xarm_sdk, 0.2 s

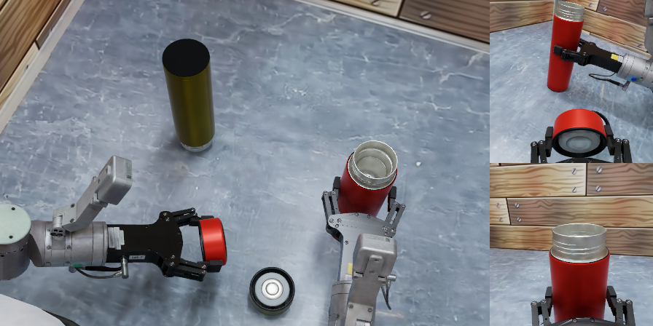R 468 -177 129, 99 11 1, 11 -99 0, 69. L 343 11 109, 38 -87 -31, -86 -46 23, 66. Camera 85 -114 865, 46 13 -88, 28 -96 1
right.set_servo_cartesian([467.7, -176.7, 129.0, -8.4, -89.5, -165.1])
right.set_gripper_position(840)
left.set_servo_cartesian([342.8, 11.2, 108.6, 143.6, -67.7, -27.7])
left.set_gripper_position(797)

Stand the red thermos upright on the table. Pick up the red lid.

right.set_servo_cartesian([459.7, -176.9, 129.6, -15.2, -89.5, -158.3])
right.set_gripper_position(850)
left.set_servo_cartesian([346.3, -1.5, 127.2, 139.3, -65.8, -28.1])
left.set_gripper_position(295)
